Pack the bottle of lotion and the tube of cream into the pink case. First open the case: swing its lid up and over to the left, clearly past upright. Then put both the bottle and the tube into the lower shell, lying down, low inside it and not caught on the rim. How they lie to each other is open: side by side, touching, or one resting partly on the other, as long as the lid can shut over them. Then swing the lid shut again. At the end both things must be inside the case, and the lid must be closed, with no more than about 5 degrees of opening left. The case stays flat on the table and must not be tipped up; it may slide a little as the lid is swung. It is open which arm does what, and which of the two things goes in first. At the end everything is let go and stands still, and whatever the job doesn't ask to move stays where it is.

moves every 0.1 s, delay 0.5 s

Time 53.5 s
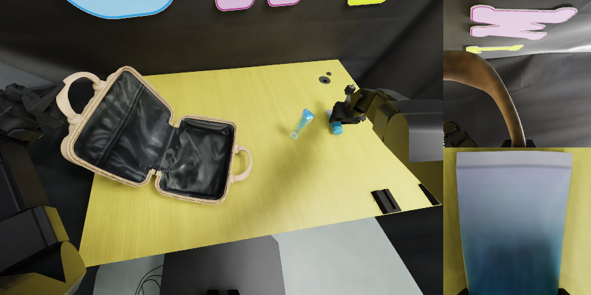C561 R620651366504598522599500485042e601567288 L412575330569475568484403481007e414602229

R508442508506499498500
R507438505508500498500
R505438499510500498500
R504440493512500497500
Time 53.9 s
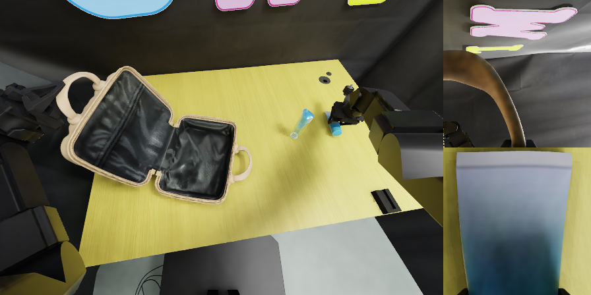C561 R618646363503598517599500485042e603574282 L412575330569475568484403481007e414602229

R504441491513500496500
R503445492513499496500
R502449492512499497500
R503464493509500498500e518494485
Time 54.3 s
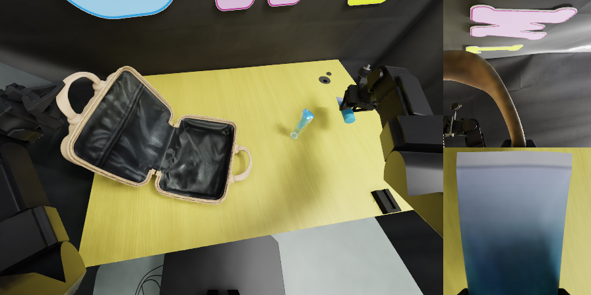C561 R618625364503597523599501485042e606578274 L412575330569475568484403481007e414602229

R504477495506500498500e519491488
R508491494501499495500
R502498498
hold
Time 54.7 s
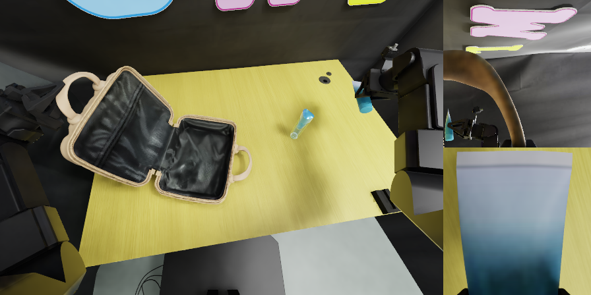C561 R618605360505593537599501485042e610582266 L412575330569475568484403481007e414602229

hold
hold
hold
hold
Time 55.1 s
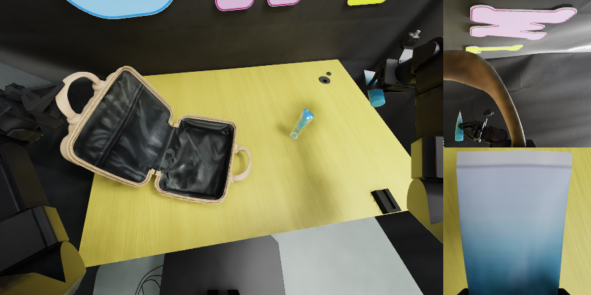C561 R619599359506590542599501485042e614580263 L412574330569475568484403481007e414602229

hold
R502500500
hold
hold
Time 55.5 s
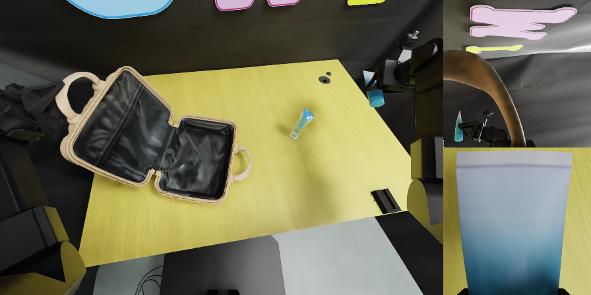C561 R619599359506591542599501485042e614580263 L412574330569475568484403481007e414602229

hold
L506501503 B498505502
L512501507 B496510504
L519501509 B494514505
L522503510500502500500 B492517506
L522504509 B491518506
L522505509 B491518507
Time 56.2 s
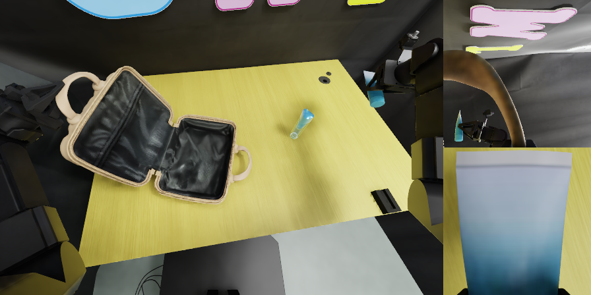C561 R619599359506590542599500485042e613580262 L411574330569475568484403481007e414602229

L522505508499502501500 B491518507
L522504508499503500500 B491518507
L522504508 B490518506
L522505509 B490518506
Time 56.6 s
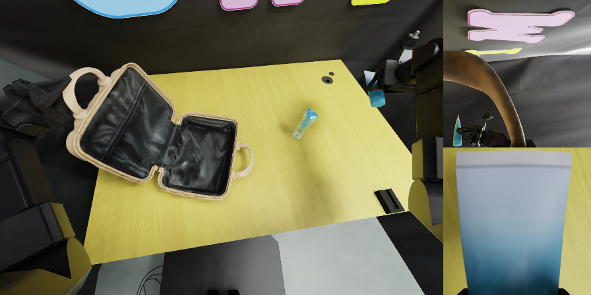C561 R619599358506590542599500485042e614580262 L417573334569474568483403480007e416603232

L522505509500502501500 B490518507
L516505506 B493513505
L510505502 B495509503
L506505500 B497505501
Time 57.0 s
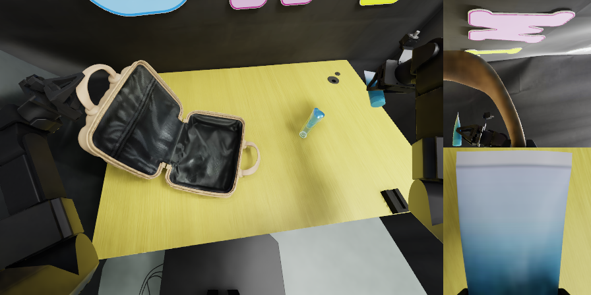C561 R619599358506590542599500485042e614580262 L423573337570474567483403480007e419603234

L505505500
L505505500
L506505500
L505505500
